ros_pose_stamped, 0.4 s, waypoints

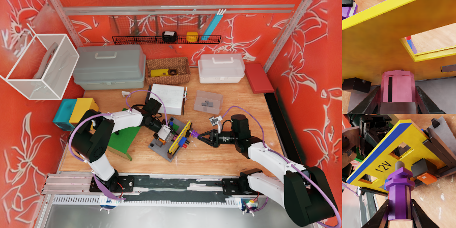R 198 -106 103, 18 91 -37, 56 -40 -73, 21. L 211 17 67, -26 -78 -56, -77 52 -37, 33. Camera -117 12 845, 51 3 -86, 2 -100 -2
right_pose: {position: {x: 0.1979, y: -0.1056, z: 0.1034}, orientation: {x: -0.804, y: -0.197, z: -0.236, w: 0.509}}
right_gripper: {position: 0.0214}
left_pose: {position: {x: 0.2112, y: 0.0171, z: 0.0668}, orientation: {x: 0.338, y: -0.817, z: 0.353, w: 0.306}}
left_gripper: {position: 0.0334}

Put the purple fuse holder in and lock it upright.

right_pose: {position: {x: 0.2106, y: -0.0998, z: 0.1061}, orientation: {x: -0.797, y: -0.207, z: -0.258, w: 0.505}}
right_gripper: {position: 0.0000}
left_pose: {position: {x: 0.2116, y: 0.0180, z: 0.0669}, orientation: {x: 0.337, y: -0.816, z: 0.355, w: 0.307}}
left_gripper: {position: 0.0000}
